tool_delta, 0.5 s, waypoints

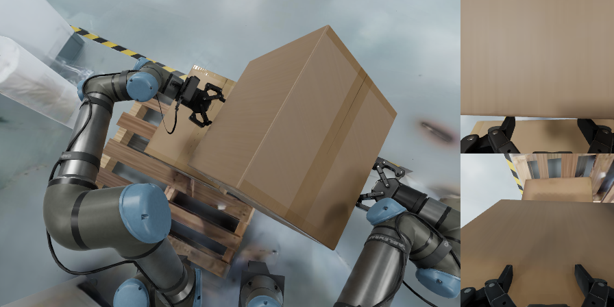R 322 747 100, -68 49 55, -57 13 -81, 88. L -68 828 328, 83 42 -37, -43 5 -90, 88. Camera 1326, -5 97 22, 100 6 0

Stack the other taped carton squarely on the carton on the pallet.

R476498512500499498500 L501500482501500500500
